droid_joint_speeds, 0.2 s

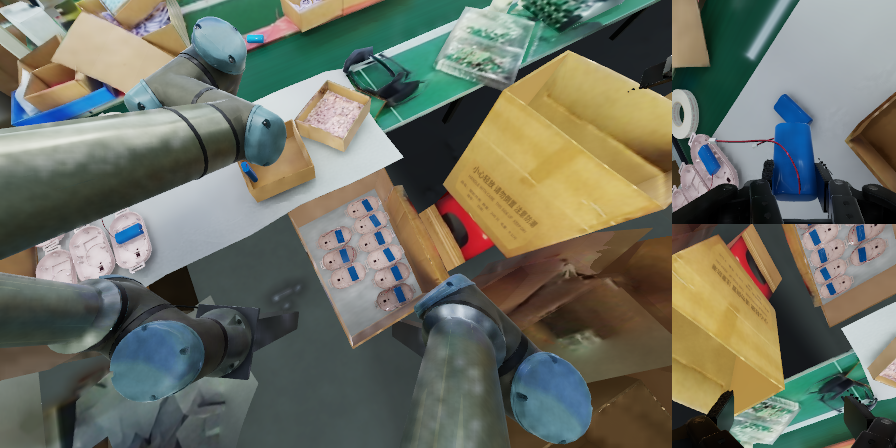R joints 44 -127 110 -95 -70 -40, 374 -368 436, 49 0 -87, 2 100 1, 88. L joints 65 -85 119 -118 -55 -192, 513 388 152, 15 55 -82, -19 -80 -57, 36. Camera 110 5 646, 32 5 -95, 7 -100 -3

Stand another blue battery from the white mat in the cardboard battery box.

[0.00, 0.00, 0.00, 0.00, 0.00, 0.00, 0.00, -0.14, 0.39, -0.71, 1.13, -0.34, 1.01, 1.00]
